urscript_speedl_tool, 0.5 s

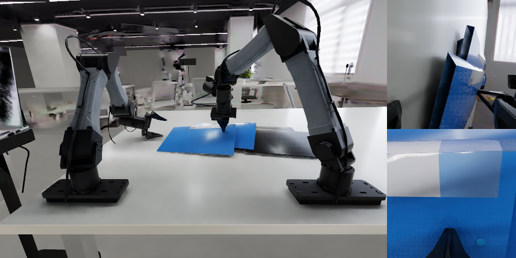R 125 244 777, 7 95 32, 97 1 -23, 1. L -160 261 873, 91 31 26, 31 -95 6, 79. Camera 307, -1 30 95, 100 3 0

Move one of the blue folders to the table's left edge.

speedl(in_tool([-0.003, 0.000, 0.004, 0.00, 0.00, 0.00]), a=5) # right
rq_move(254) # right
speedl(in_tool([0.000, -0.003, 0.002, 0.00, -0.01, 0.00]), a=5) # left
rq_move(50) # left
